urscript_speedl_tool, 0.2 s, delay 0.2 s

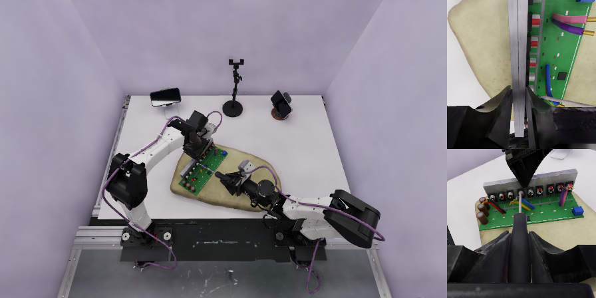R 10 832 357, -80 8 60, 61 14 78, 24. L -115 858 468, 15 95 26, 84 1 -54, 16. Camera 970, 0 86 51, 100 0 0

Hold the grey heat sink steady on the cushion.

speedl(in_tool([0.006, 0.031, 0.001, -0.04, 0.00, 0.17]), a=5) # right
rq_move(255) # right
speedl(in_tool([0.000, 0.000, 0.000, 0.00, 0.00, 0.00]), a=5) # left
rq_move(255) # left
